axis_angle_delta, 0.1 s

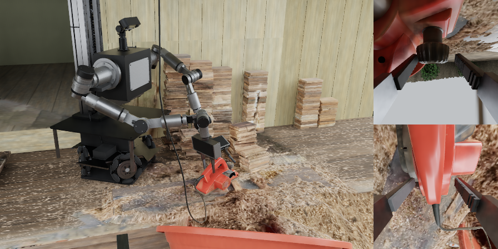R 508 -89 134, 9 15 -98, 87 -49 0, 59. L 580 71 105, 77 -45 -46, 51 86 2, 54. Camera 942 -1615 951, -32 88 -34, 94 34 0

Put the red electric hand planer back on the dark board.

right position: -0.1 0.2 -0.3; rotation: 0.07 0.19 0.98 0.5; gripper: 5.9
left position: 0.0 0.0 -0.2; rotation: -0.39 0.42 -0.82 0.2; gripper: 5.3
